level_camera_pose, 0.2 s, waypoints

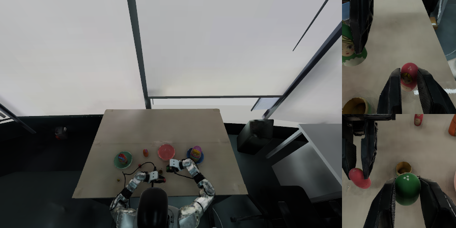R -3 991 340, -83 56 -1, 0 1 100, 26. L -31 1009 274, 92 38 2, 2 0 -100, 17. Camera 1077, 1 76 65, 100 -2 0
R499748335417556499500501600026 L492752319592538502502500400017

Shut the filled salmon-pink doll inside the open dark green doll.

R499748335417556499500501600015 L487745329593538502502499400009
